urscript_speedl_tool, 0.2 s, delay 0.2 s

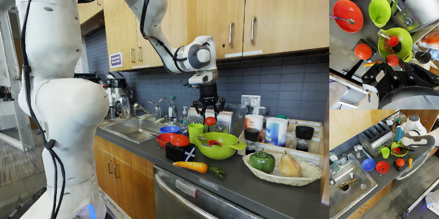R 196 189 691, 9 100 2, 99 -9 -8, 45. Camera 382, -1 19 98, 100 4 0

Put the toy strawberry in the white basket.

speedl(in_tool([-0.100, 0.249, 0.017, 0.03, 0.19, 0.24]), a=5)
rq_move(243)
